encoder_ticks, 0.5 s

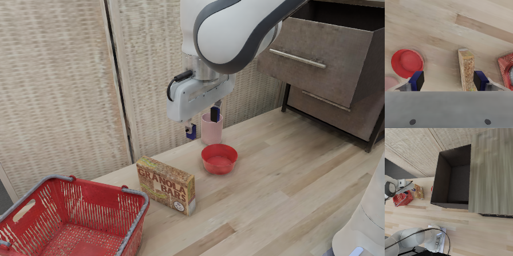R joints 17 -19 12 -153 5 134 52, 348 193 253, 0 -1 -100, -31 95 -1, 79. Camera -72 490 566, 72 -45 -53, -54 -84 -2
2245,1833,2187,308,2107,3576,2643,79

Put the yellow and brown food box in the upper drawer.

2279,2023,2257,345,2062,3732,2703,79
